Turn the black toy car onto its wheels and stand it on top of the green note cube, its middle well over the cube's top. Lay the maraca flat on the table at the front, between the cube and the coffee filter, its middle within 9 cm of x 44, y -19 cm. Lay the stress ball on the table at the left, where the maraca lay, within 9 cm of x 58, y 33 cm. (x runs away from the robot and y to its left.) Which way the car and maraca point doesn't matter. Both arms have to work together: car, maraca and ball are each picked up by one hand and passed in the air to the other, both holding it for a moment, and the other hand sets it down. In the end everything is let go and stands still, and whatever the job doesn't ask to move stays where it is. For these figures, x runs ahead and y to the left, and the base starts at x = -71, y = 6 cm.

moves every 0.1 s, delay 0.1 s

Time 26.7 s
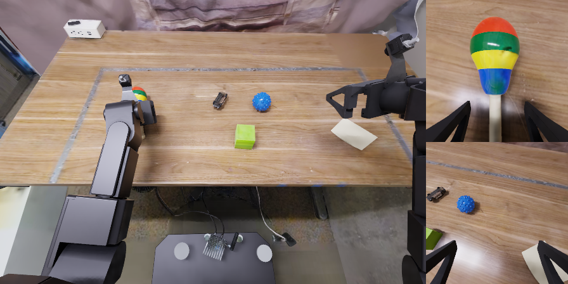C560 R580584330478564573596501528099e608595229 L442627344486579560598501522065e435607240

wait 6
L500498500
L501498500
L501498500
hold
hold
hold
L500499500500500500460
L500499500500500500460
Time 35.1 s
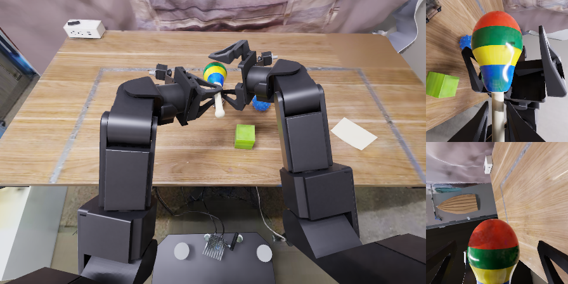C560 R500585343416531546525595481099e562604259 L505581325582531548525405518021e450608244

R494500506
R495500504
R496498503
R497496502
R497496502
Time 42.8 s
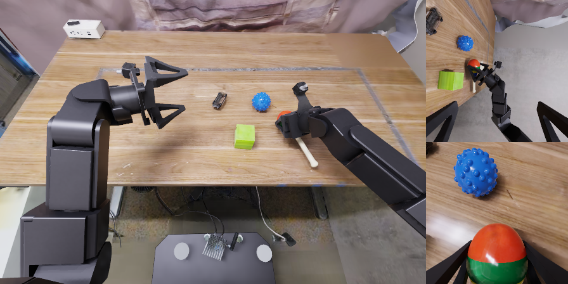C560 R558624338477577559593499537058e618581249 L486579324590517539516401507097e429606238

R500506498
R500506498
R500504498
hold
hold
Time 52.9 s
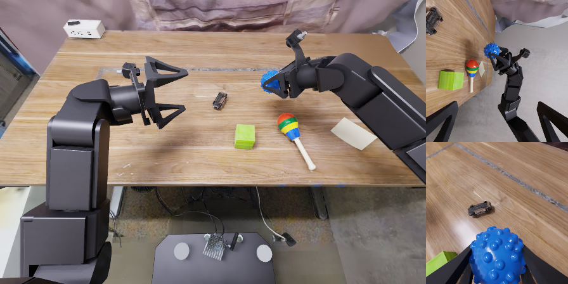C560 R537596351436559550566509575048e617571267 L486579324591517539516401507097e429606238

R474486489505493505490
R475486489506494505490
R472485488507493505490
R464485482507490506490
R472487488506493505490
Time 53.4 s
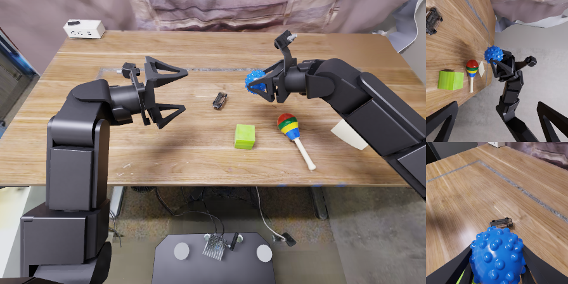C560 R523590345425546546555507583048e614575267 L486579324591517539516401507097e429606238

R474490487505494504490
R471491484506492505490
R464489481506490506490
R474491487504494504490
R481492490504495503490
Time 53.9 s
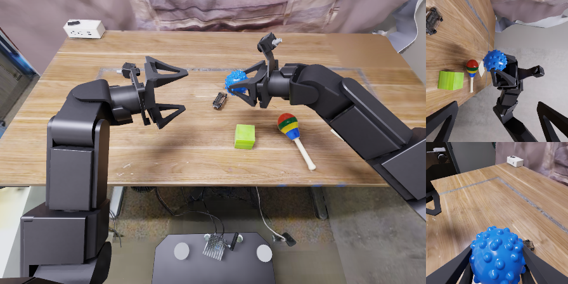C560 R511586339416536541545505589048e609578268 L486579324591517539516401507097e429606238

R483493490504495503490
R481493490503495503490e490507501
R482493490503495503490
R487493493503497503490
R493493497503498502490
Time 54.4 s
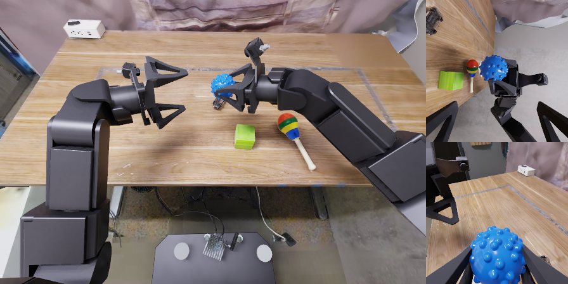C560 R504585335412530537539503592048e605581269 L486579324591517539516401507097e429606238

R493493496502498501490
R491493496502498501490
R491492496503498502490
R491493495503498502490
R492494495502498501490
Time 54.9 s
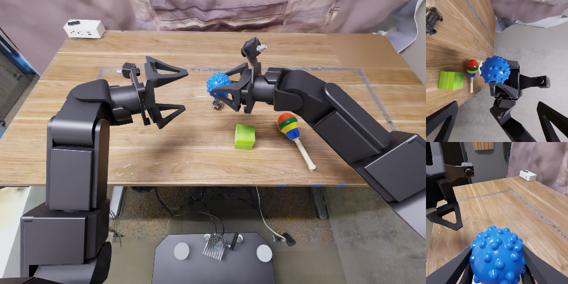C560 R501584334411527536538501593048e604582269 L486579324591517539516401507097e429606238

R494495496
R496496496
R497496497
R497496497
R497496497
R497496497
R498496498
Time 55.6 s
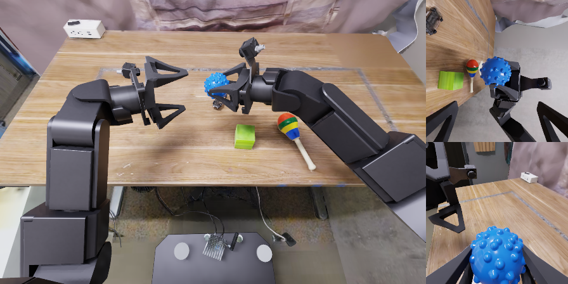C560 R500583333410526535536501593048e603582270 L486579324591517539516401507097e429606239

R499497499
hold
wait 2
L511501506
L521503512
L530505515
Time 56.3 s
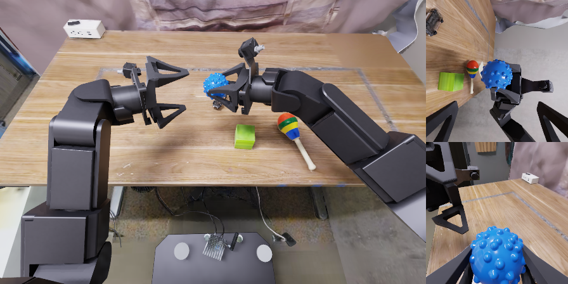C560 R500583333410526535536501593048e603582270 L489580326590518540517402507097e431606241

L533503514
L528504512
L522504510
L519503508
L517501506
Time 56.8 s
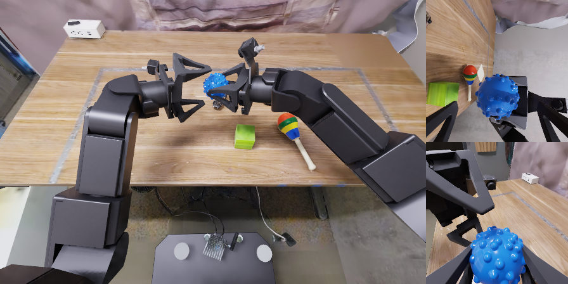C560 R500583333410526535536501593048e603582270 L499582331590517539516402507097e436606245

L515500505
L511499504
L511499503
L511499504
L512499504
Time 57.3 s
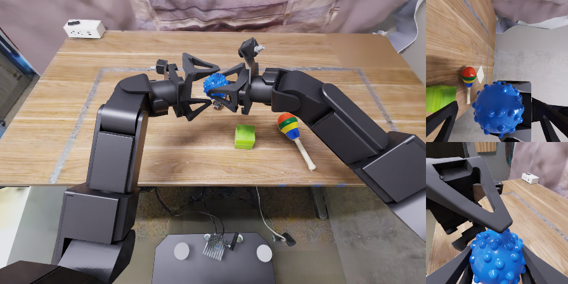C560 R500583333410526535536501593048e603582270 L503583333590517539516402507097e439606247

L512499504
L509499503
L507498502
L504497501
L504497501
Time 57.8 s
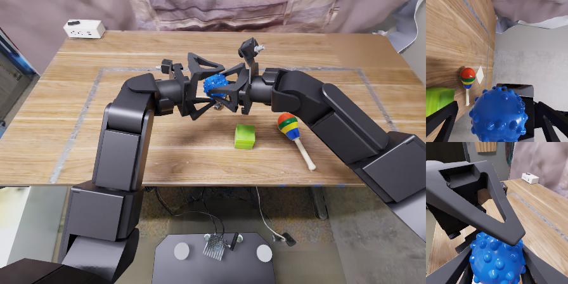C560 R500583333410526535536501593048e603582270 L505584334590517539516402507097e441606248

L504497501
L504497501
L502499500
hold
hold
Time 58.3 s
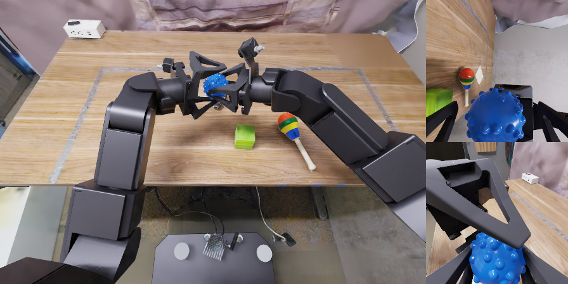C560 R500583333410526535536501593048e603582270 L506583334590517539516401507097e441606249

hold
L501500500500500500460
L500500500500500500460
L501499500500500500460
L500499500500500500460
L500498499500500500460
